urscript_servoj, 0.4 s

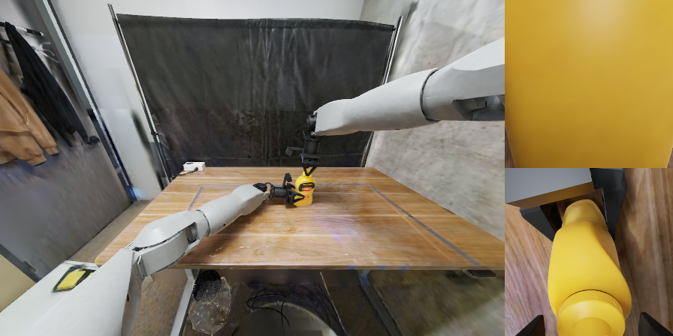R joints 47 -166 -24 67 -71 -27 70, 730 -184 187, 0 1 -100, 98 -22 0, 55. L joints 71 18 -81 -58 68 -4 48, 729 -181 56, 2 -99 -10, -100 -2 -1, 47. Torso joints -450. Base. Camera 149 60 483, 90 1 -44, 1 -100 0
servoj([0.8186, -2.8963, -0.4217, 1.1676, -1.2434, -0.4797, 1.2303]) # right
rq_move(100) # right
servoj([1.2343, 0.3071, -1.4218, -1.0068, 1.1880, -0.0760, 0.8442]) # left
rq_move(121) # left
set_torso([-0.450])
set_base([0.000, 0.000, 0.0000])

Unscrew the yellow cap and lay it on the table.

servoj([0.8150, -2.9133, -0.3907, 1.1750, -1.2624, -0.4745, 1.2193]) # right
rq_move(255) # right
servoj([1.2343, 0.3071, -1.4218, -1.0062, 1.1895, -0.0759, 0.8420]) # left
rq_move(243) # left
set_base([0.000, 0.000, 0.0004])
